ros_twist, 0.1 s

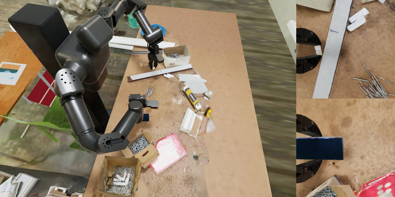R 271 -82 104, 0 0 -100, 25 -97 0, 60. L 252 436 76, 0 0 -100, -72 -69 0, 25. Camera 448 -538 1126, -13 52 -85, 97 24 0

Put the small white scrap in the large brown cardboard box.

right_twist: {linear: {x: 0.010, y: -0.059, z: 0.054}, angular: {x: 0.01, y: -0.01, z: -0.03}}
right_gripper: {position: 0.019}
left_twist: {linear: {x: 0.009, y: -0.081, z: 0.006}, angular: {x: -0.02, y: -0.01, z: -0.05}}
left_gripper: {position: 0.000}
